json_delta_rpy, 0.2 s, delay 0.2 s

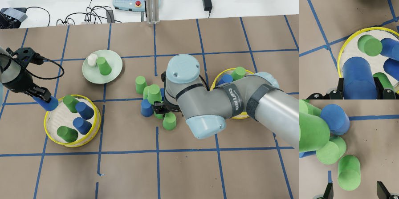R 431 -66 121, 0 0 -100, -1 -100 0, 68. L 483 407 199, 0 0 -100, -34 -94 0, 47. Camera 188 -5 813, 40 4 -91, -2 -100 -5

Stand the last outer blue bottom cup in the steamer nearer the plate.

{"right": {"position": {"x": -0.1, "y": -0.4, "z": 0.1}}, "left": {"position": {"x": 0.3, "y": 0.1, "z": -0.2}, "grip": 0.09}}
